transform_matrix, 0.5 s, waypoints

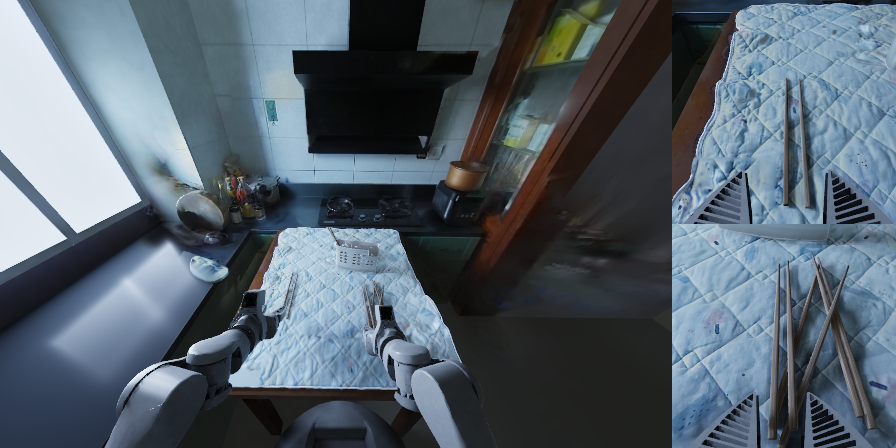R 405 -110 34, 64 2 -77, 3 -100 0, 35. L 435 232 101, 75 0 -67, 0 -100 0, 59. Base. Camera 53 23 699, 84 0 -55, 0 -100 0
right matrix: 0.771 0.033 0.636 0.405 0.027 -0.999 0.019 -0.110 0.636 0.003 -0.771 0.034; gripper: 0.035
left matrix: 0.666 0.001 0.746 0.435 -0.001 -1.000 0.003 0.232 0.746 -0.003 -0.666 0.101; gripper: 0.059
base: 0.000 0.000 0.000

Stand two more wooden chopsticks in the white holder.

right matrix: 0.765 0.031 0.643 0.409 0.025 -1.000 0.018 -0.110 0.643 0.002 -0.766 0.028; gripper: 0.000
left matrix: 0.667 0.001 0.745 0.435 0.000 -1.000 0.002 0.232 0.745 -0.002 -0.667 0.101; gripper: 0.061
